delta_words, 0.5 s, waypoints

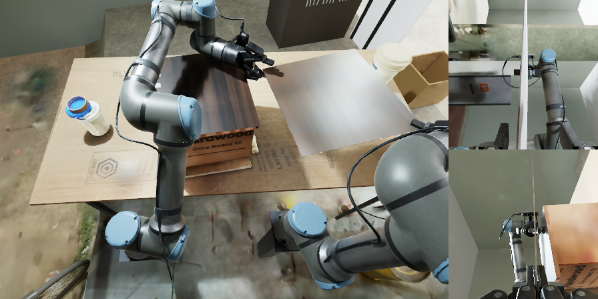R 545 555 385, -78 5 62, 4 100 -3, 4. L 158 583 632, 85 -5 -53, -4 -100 3, 53. Camera 1014, 0 88 48, 100 0 0

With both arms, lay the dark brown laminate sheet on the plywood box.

R tipaway 0 close 3 L right 0 tipaway 0 close 43
